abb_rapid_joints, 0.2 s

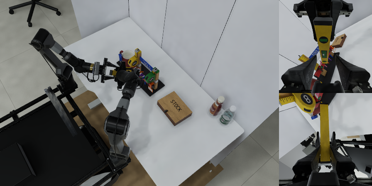R joints 42 86 -71 49 52 52, 211 34 226, 1 79 -62, -55 -51 -66, 28. L joints -50 68 -15 -7 -45 48, 229 71 176, 71 -70 -9, -56 -49 -66, 55. Camera -151 -672 1291, 31 42 -85, 81 -59 0
T_ROB_R: MoveAbsJ [42.2,86.2,-70.6,49.1,52.3,51.8], vmax, fine, tool0;
T_ROB_R: g_MoveTo 28.2;
T_ROB_L: MoveAbsJ [-49.8,67.5,-14.6,-7.2,-44.8,47.9], vmax, fine, tool0;
T_ROB_L: g_MoveTo 54.9;

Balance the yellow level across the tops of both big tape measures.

T_ROB_R: g_MoveTo 0.0;
T_ROB_L: MoveAbsJ [-49.3,69.6,-16.5,-6.6,-45.9,47.4], vmax, fine, tool0;
T_ROB_L: g_MoveTo 55.6;
